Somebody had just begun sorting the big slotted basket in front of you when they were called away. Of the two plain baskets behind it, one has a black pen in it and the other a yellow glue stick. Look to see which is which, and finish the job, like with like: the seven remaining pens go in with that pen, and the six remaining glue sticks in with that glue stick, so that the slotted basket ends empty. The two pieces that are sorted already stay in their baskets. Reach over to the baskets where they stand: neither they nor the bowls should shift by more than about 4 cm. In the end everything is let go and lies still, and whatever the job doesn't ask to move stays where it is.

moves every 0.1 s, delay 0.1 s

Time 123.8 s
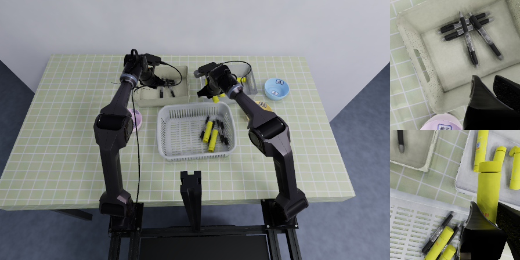C561 R512693406499593537593487534023 L445693417506594534594506467023

R534504532506505496490
R534504532506505496490
R533503533506505497490
R533504533506505497490
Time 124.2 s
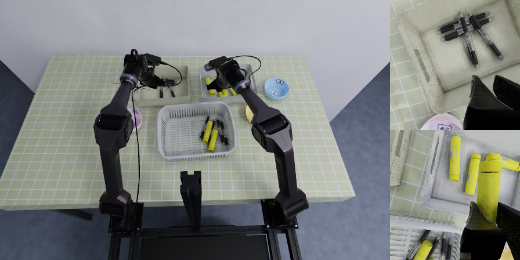C561 R523693415504591542595483527023 L445693417506594534594506467023

R534505533506505497490
R533509532506505496490
R533512532506505496490
R531518531506505496490
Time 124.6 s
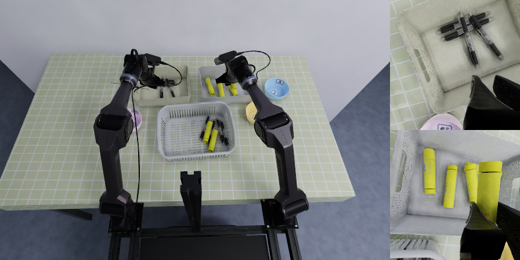C561 R534694424509588546596480520023 L445693417506594534594506467023

R529522531506505497490
R525529528506505497490
R521534526506505497490
R515536521506505497490
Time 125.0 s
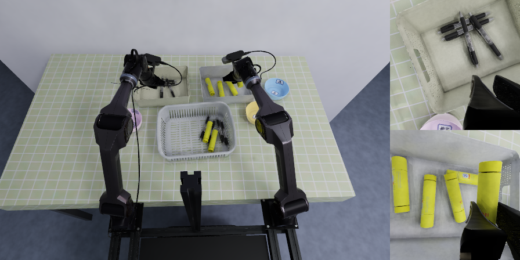C561 R543700432514586550596477513023 L445693417506594534594506467023

R512538516506505498490
R508536511504504498490
R505532508503503499490
R504524506 L505500497
